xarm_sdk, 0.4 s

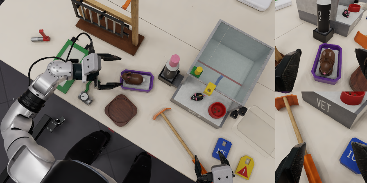R 247 -222 60, 68 56 -47, 66 -75 4, 66. L 322 142 104, 58 -77 -26, -80 -60 0, 77. Camera 145 -36 849, 20 12 -97, 52 -85 0
right.set_servo_cartesian([246.6, -222.3, 60.2, 174.8, -61.9, 45.6])
right.set_gripper_position(690)
left.set_servo_cartesian([322.4, 141.8, 104.3, -179.5, -75.1, -53.4])
left.set_gripper_position(795)

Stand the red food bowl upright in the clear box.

right.set_servo_cartesian([281.0, -204.1, 68.3, 175.1, -65.2, 25.8])
right.set_gripper_position(701)
left.set_servo_cartesian([322.5, 142.0, 104.3, -179.2, -75.1, -53.6])
left.set_gripper_position(792)
